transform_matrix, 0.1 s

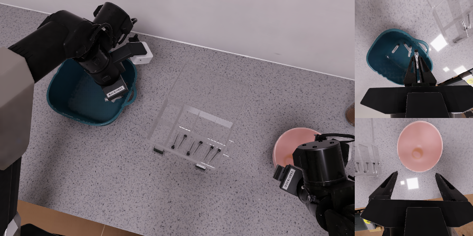R 305 -224 142, 44 -7 -90, -16 -99 0, 94. L 420 217 119, 15 -8 -99, -74 -67 -5, 9. Camera 141 0 748, 35 9 -93, 25 -97 0
right matrix: 0.886 -0.160 0.436 0.305 -0.144 -0.987 -0.071 -0.224 0.442 0.000 -0.897 0.142; gripper: 0.094
left matrix: 0.656 -0.741 0.147 0.420 -0.738 -0.670 -0.084 0.217 0.161 -0.053 -0.986 0.119; gripper: 0.009

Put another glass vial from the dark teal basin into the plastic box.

right gripper: 0.095
left matrix: 0.798 -0.568 0.201 0.399 -0.575 -0.818 -0.027 0.170 0.180 -0.094 -0.979 0.111; gripper: 0.000
